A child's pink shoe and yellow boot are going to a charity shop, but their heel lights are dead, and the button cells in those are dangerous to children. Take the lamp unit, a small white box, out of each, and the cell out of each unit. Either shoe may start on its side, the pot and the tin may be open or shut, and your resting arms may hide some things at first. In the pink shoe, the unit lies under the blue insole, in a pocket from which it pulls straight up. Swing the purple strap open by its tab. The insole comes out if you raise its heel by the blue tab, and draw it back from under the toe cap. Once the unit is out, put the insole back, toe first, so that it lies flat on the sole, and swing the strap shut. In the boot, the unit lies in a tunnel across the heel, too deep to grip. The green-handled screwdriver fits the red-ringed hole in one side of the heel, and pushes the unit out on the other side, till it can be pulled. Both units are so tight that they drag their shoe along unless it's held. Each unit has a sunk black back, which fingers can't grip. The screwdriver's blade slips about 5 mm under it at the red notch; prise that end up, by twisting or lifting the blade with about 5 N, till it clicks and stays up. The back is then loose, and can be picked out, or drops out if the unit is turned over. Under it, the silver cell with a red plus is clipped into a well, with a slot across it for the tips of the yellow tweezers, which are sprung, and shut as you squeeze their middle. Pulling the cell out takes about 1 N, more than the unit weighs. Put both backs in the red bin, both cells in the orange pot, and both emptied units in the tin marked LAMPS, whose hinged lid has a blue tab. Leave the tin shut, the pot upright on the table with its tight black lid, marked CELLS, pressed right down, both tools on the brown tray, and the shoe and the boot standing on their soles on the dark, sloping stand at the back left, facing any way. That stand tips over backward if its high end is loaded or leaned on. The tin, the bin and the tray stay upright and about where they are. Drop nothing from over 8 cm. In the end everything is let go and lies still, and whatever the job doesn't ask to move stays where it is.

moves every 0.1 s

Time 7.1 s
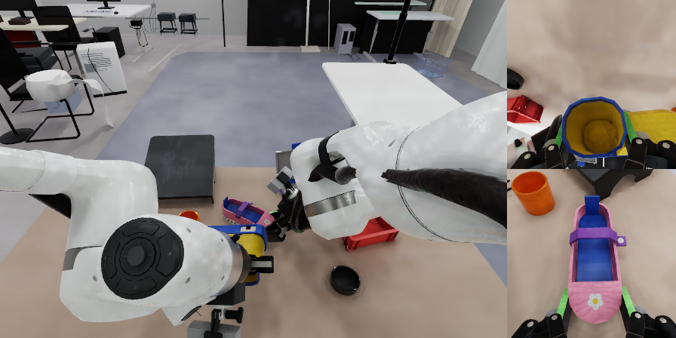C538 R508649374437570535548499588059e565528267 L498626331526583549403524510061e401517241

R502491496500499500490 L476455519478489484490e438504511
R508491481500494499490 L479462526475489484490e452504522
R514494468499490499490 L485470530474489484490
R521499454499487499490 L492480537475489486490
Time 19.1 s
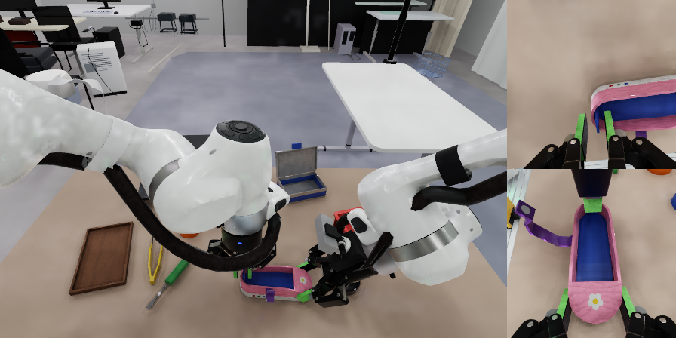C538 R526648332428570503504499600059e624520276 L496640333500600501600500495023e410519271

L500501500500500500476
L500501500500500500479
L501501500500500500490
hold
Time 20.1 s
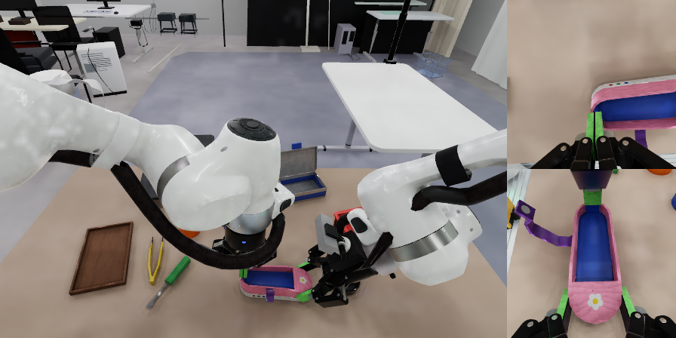C538 R526648332428570503504499600059e624520276 L497638333494600501600506495003e414519269

L508478499501500516498
L507479499500499515498
L505483500500499512498
L490489500499500505498
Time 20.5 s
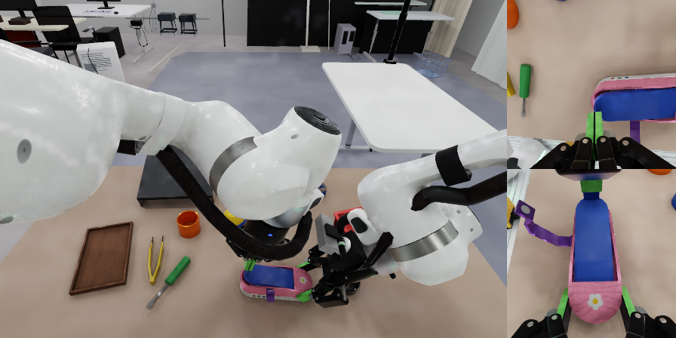C538 R526648332428570503504499600059e624520276 L499631332474597503597526496003e427521262

L477493501
L470495501
L471495501
L485485502
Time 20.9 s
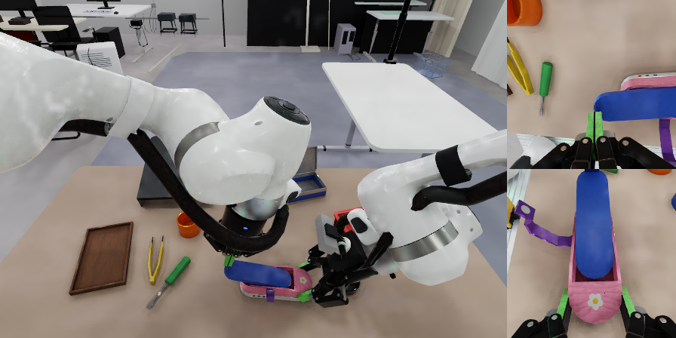C538 R526648332428570503504499600059e624520276 L489629333475597502597525495003e415519269

L495476503e484499506
L505478521500500498498e508500496
L507488535500500496498
L496497543499500491498
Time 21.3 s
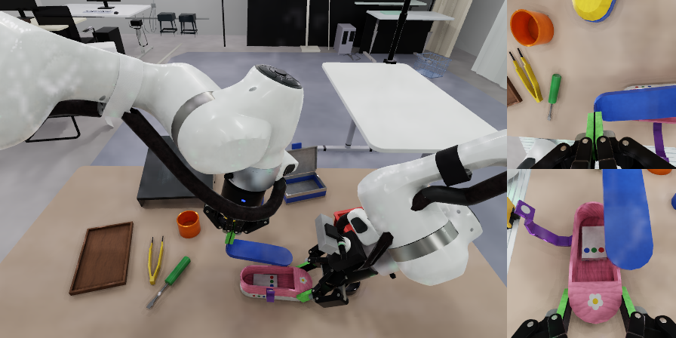C538 R526648332428570503504499600059e624520276 L489622343479598502598521495003e413519269

L486498539499500488498
L471511526498500487498
L464524513499500489498
L468540495500500492498
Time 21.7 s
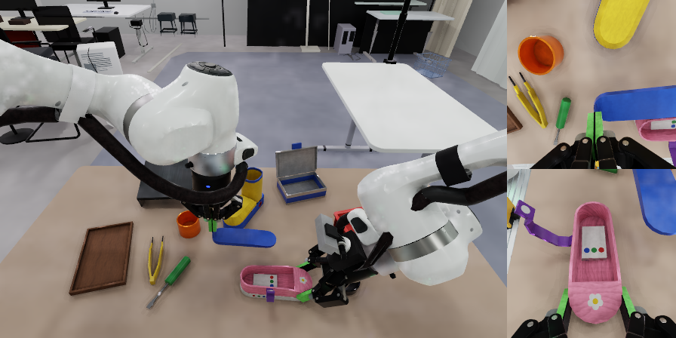C538 R526648332428570504504499600059e624520276 L477629353495600499600505496003e400520275

L470545490501500494498e471502501
L478538490501500497498e491500496
L488526494501500498498
L497512500
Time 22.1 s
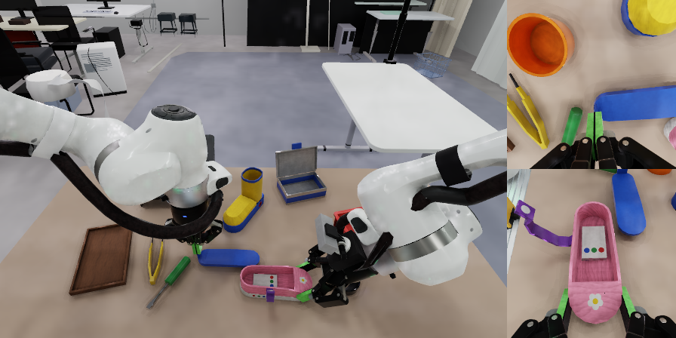C538 R526648332428570504504499600059e624520276 L469643349500600500600500496003e394520275

L499508501
L501504500500501499522
L501501500500501499522
L501501500500500500520
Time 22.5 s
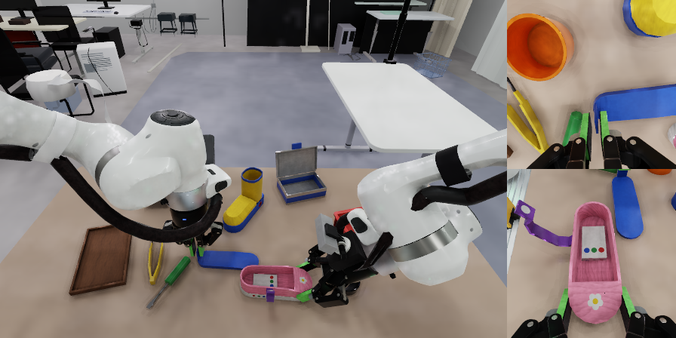C538 R526648332428570504504499600059e624520276 L469645350500600500600500495020e396520275

L501500500500500500509
hold
hold
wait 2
L500492500
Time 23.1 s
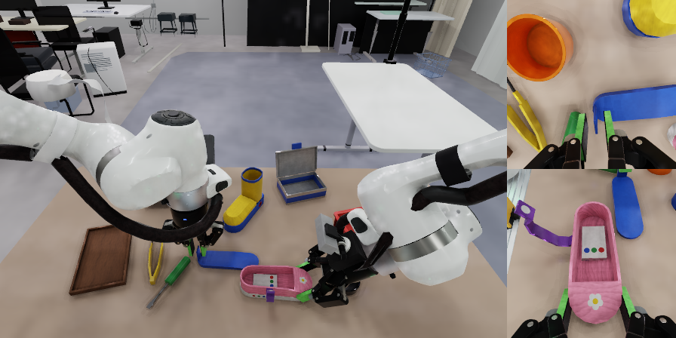C538 R526648332428570504504499600059e624520276 L469645350500600500600500495024e396520275

L500484500
L509481495
L520484490
L539491482501500501539
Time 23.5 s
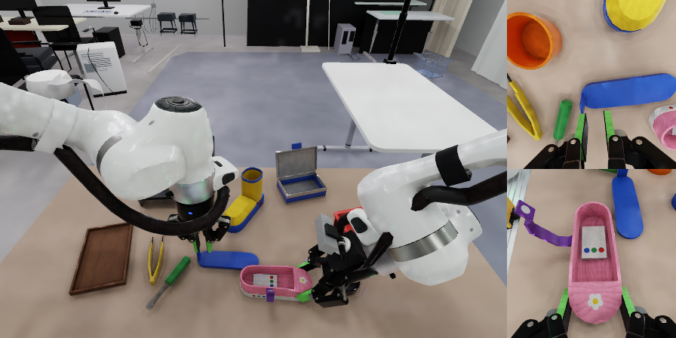C538 R526648332428570504504499600059e624520276 L476637347501600500600499495025e395520275

L551495478501499501539
L557499476500499501537e553495485
L557500477500500501526
L548501482501500501516
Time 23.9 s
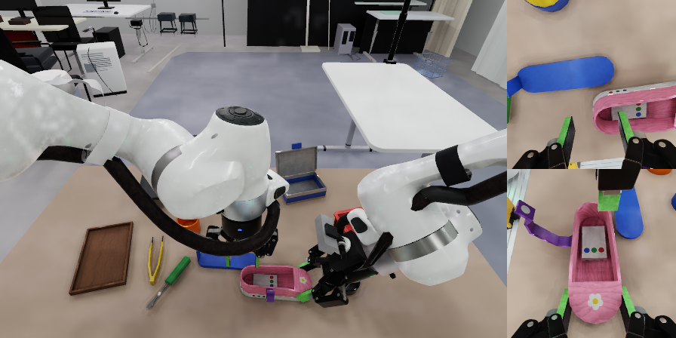C538 R526648332428570504504499600059e624520276 L499637336500600501600500495060e413519269

L541502484501500500506
L523505491
L511508496
L502506500
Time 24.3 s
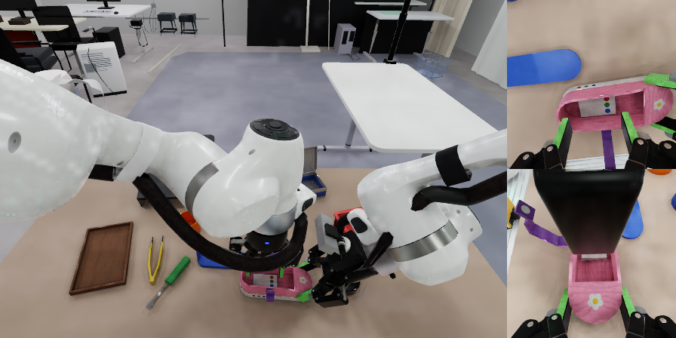C538 R526648332428570504504499600059e624520276 L508639332500600501600500495063e424520264

L501502501
hold
hold
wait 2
L501506500
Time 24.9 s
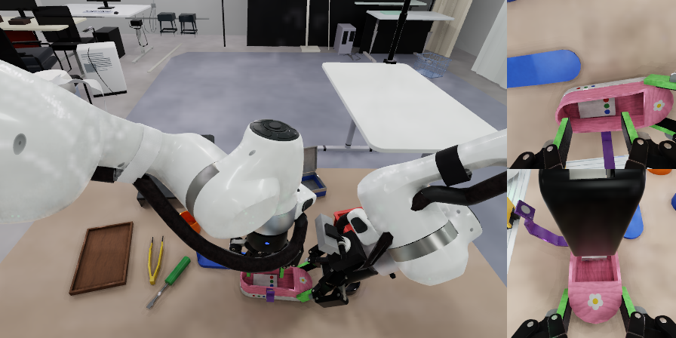C538 R526648332428570504504499600059e624520276 L508639332500600501600500495063e425521264

L501512500
L501519500
L501522500
L501517500
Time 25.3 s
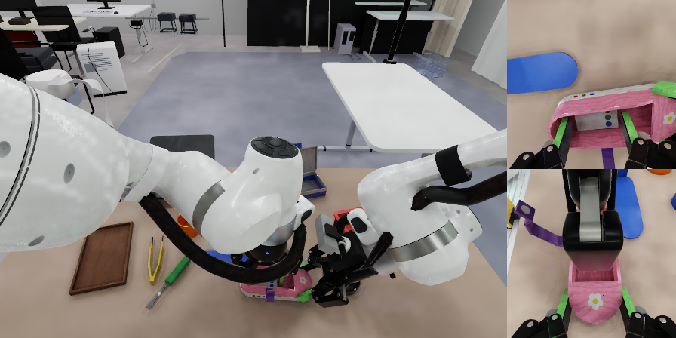C538 R526648332428570504504499600059e624520276 L508647332500600501600500495063e431522262

L501511500
L501503500500500500460
L499501501500500500460
L500500500500500500460
